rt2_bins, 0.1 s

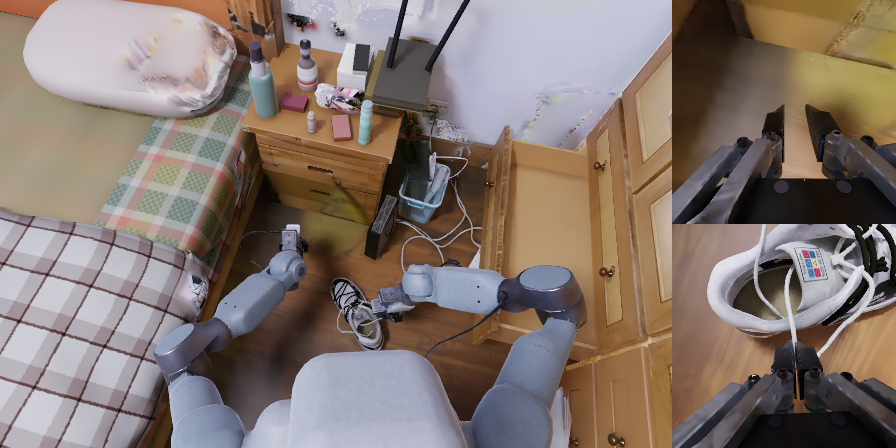R 382 -144 100, -5 24 -97, 99 16 -2, 3. L 659 132 150, 67 -3 -74, -4 -100 0, 20. Camera 27 38 1448, 47 -3 -88, -5 -100 1

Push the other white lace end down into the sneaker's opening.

0 125 132 128 126 129 116 255 128 128 128 128 128 128 205
